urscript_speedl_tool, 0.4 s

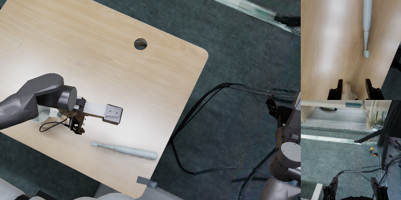R 411 1070 325, 24 57 79, 95 2 -30, 70. L -208 1108 272, 7 100 -5, -19 -3 -98, 47. Camera 1227, 0 95 30, 100 0 0

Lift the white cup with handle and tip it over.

speedl(in_tool([0.000, 0.000, 0.000, 0.00, 0.00, 0.00]), a=5) # right
rq_move(0) # right
speedl(in_tool([-0.160, -0.027, -0.052, 0.06, -0.32, -0.09]), a=5) # left
rq_move(82) # left
